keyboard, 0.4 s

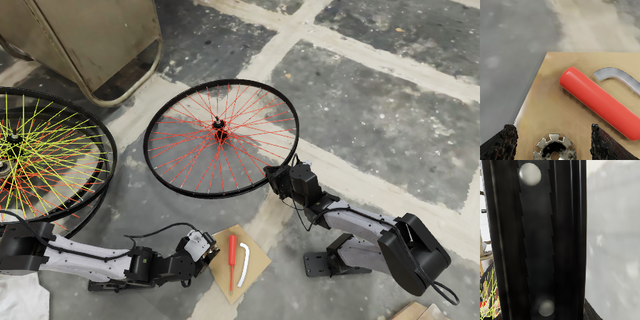R 79 853 443, -56 45 70, 28 89 -35, 25. L -101 901 218, 63 58 53, 65 -1 -76, 51. Camera 959, -1 87 50, 100 2 0

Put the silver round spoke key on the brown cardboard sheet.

R> a2 f10 s7 i2 l5 x4 L> a30 r39 w10 k2 q3 j2
